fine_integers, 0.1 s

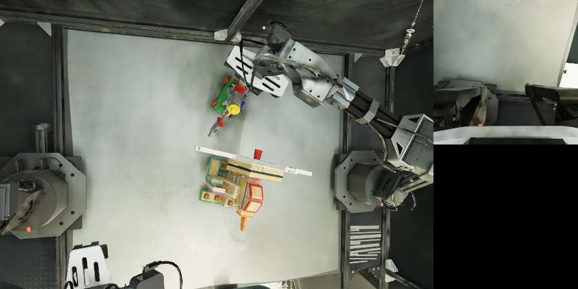R 283 -22 85, -1 0 -100, 47 88 0, 22. L -106 304 198, -5 -1 -100, -99 -10 5, 53. Camera 144 198 711, -3 -24 -97, 1 -97 24
28263,-2159,8461,-7542,-30425,21,2170,-10639,30424,19825,23028,-20765,-496,5335

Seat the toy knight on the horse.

29059,-3940,8846,-6857,-30585,26,0,-10629,30401,19834,23035,-20759,-508,5362
